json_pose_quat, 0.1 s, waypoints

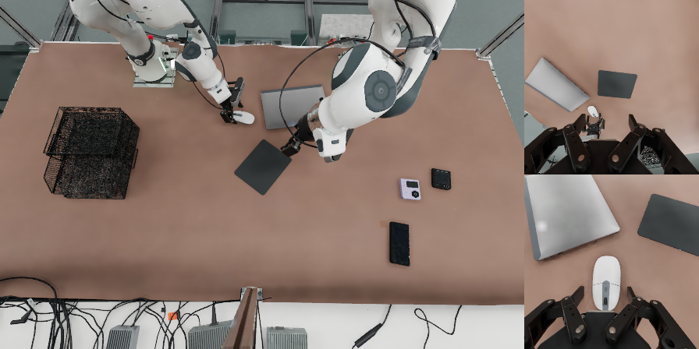R 245 -88 14, 10 38 -92, 97 -26 0, 88. L 499 111 279, -20 -34 -92, 86 -51 0, 87. Camera 837 26 931, -32 0 -95, -1 100 0
{"right": {"position": [0.245, -0.088, 0.014], "rotation": [0.122, -0.778, -0.596, -0.158], "gripper": 0.088}, "left": {"position": [0.499, 0.111, 0.279], "rotation": [0.101, 0.851, 0.485, -0.173], "gripper": 0.087}}

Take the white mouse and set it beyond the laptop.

{"right": {"position": [0.243, -0.100, 0.037], "rotation": [0.122, -0.781, -0.592, -0.157]}, "left": {"position": [0.498, 0.112, 0.279], "rotation": [0.099, 0.848, 0.490, -0.175], "gripper": 0.088}}
